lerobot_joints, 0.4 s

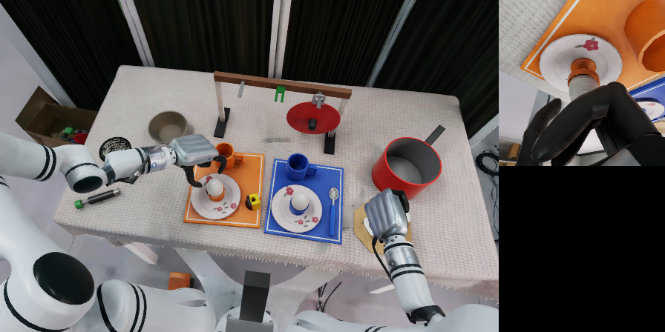R joints -44 -113 54 -116 161 3 -28, 318 -311 103, 26 -42 -87, 85 53 0, 35, tips -23 98 118, -41 127 136, -37 79 86, -44 88 62, -63 86 55. L joints -46 -65 -6 -97 97 33 -6, 343 155 98, -34 -36 -87, 73 -68 0, 53, tips 7 88 123, 25 132 144, 24 83 82, 40 84 70, 57 81 61. Camera 5 1 834, 47 7 -88, 15 -99 0
{"right_j1.pos": -43.8, "right_j2.pos": -112.8, "right_j3.pos": 54.2, "right_j4.pos": -115.9, "right_j5.pos": 161.2, "right_j6.pos": 2.7, "right_j7.pos": -28.4, "right_grip.pos": 34, "right_thumb_x.pos": -23.3, "right_thumb_y.pos": 98.0, "right_thumb_z.pos": 117.7, "right_index_x.pos": -40.6, "right_index_y.pos": 126.8, "right_index_z.pos": 136.1, "right_middle_x.pos": -36.9, "right_middle_y.pos": 78.9, "right_middle_z.pos": 86.1, "right_ring_x.pos": -44.1, "right_ring_y.pos": 87.6, "right_ring_z.pos": 62.0, "right_little_x.pos": -63.3, "right_little_y.pos": 85.8, "right_little_z.pos": 54.7, "left_j1.pos": -45.8, "left_j2.pos": -64.6, "left_j3.pos": -5.7, "left_j4.pos": -97.2, "left_j5.pos": 97.1, "left_j6.pos": 33.0, "left_j7.pos": -5.9, "left_grip.pos": 52, "left_thumb_x.pos": 6.9, "left_thumb_y.pos": 88.4, "left_thumb_z.pos": 122.7, "left_index_x.pos": 25.0, "left_index_y.pos": 131.7, "left_index_z.pos": 144.0, "left_middle_x.pos": 24.2, "left_middle_y.pos": 83.2, "left_middle_z.pos": 81.8, "left_ring_x.pos": 39.9, "left_ring_y.pos": 83.9, "left_ring_z.pos": 69.9, "left_little_x.pos": 57.1, "left_little_y.pos": 81.4, "left_little_z.pos": 60.7}

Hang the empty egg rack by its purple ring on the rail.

{"right_j1.pos": -43.5, "right_j2.pos": -111.4, "right_j3.pos": 54.2, "right_j4.pos": -118.1, "right_j5.pos": 161.7, "right_j6.pos": 0.8, "right_j7.pos": -27.9, "right_grip.pos": 0, "right_thumb_x.pos": -23.3, "right_thumb_y.pos": 98.0, "right_thumb_z.pos": 117.8, "right_index_x.pos": -40.6, "right_index_y.pos": 126.3, "right_index_z.pos": 136.0, "right_middle_x.pos": -36.9, "right_middle_y.pos": 78.9, "right_middle_z.pos": 86.1, "right_ring_x.pos": -44.2, "right_ring_y.pos": 87.6, "right_ring_z.pos": 62.0, "right_little_x.pos": -63.3, "right_little_y.pos": 85.8, "right_little_z.pos": 54.8, "left_j1.pos": -45.8, "left_j2.pos": -64.6, "left_j3.pos": -5.7, "left_j4.pos": -97.2, "left_j5.pos": 97.1, "left_j6.pos": 33.0, "left_j7.pos": -5.9, "left_grip.pos": 58, "left_thumb_x.pos": 6.9, "left_thumb_y.pos": 88.4, "left_thumb_z.pos": 122.6, "left_index_x.pos": 25.0, "left_index_y.pos": 131.4, "left_index_z.pos": 144.0, "left_middle_x.pos": 24.1, "left_middle_y.pos": 83.2, "left_middle_z.pos": 81.6, "left_ring_x.pos": 39.9, "left_ring_y.pos": 83.9, "left_ring_z.pos": 69.9, "left_little_x.pos": 57.1, "left_little_y.pos": 81.4, "left_little_z.pos": 60.8}
